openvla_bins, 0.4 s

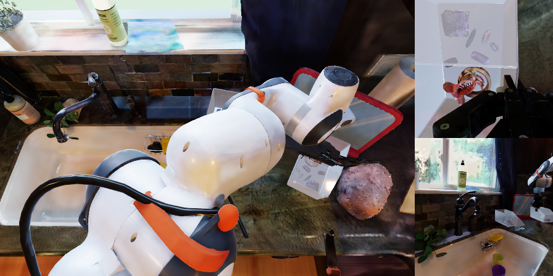R 315 43 782, 11 50 86, -86 -38 34, 4. Camera 850, -1 -47 -88

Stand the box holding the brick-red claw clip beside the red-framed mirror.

141 119 145 128 133 137 0
